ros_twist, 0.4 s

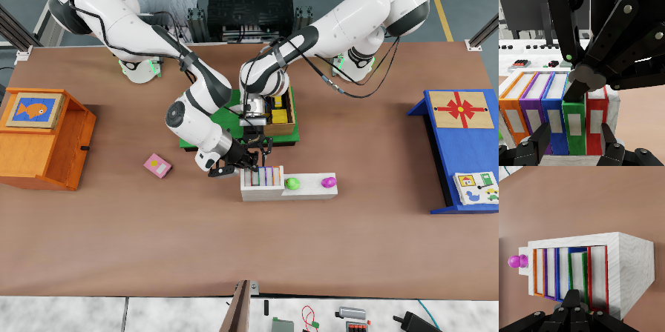R 582 38 224, 14 56 -81, 2 -82 -57, 0. L 554 37 182, 92 2 -39, 2 -100 -1, 59. Camera 853 32 1049, -32 -1 -95, 0 100 -1

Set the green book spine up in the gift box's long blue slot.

right_twist: {linear: {x: -0.025, y: -0.004, z: -0.004}, angular: {x: -0.01, y: 0.00, z: 0.01}}
right_gripper: {position: 0.000}
left_twist: {linear: {x: 0.001, y: 0.002, z: -0.001}, angular: {x: 0.00, y: 0.00, z: 0.00}}
left_gripper: {position: 0.060}
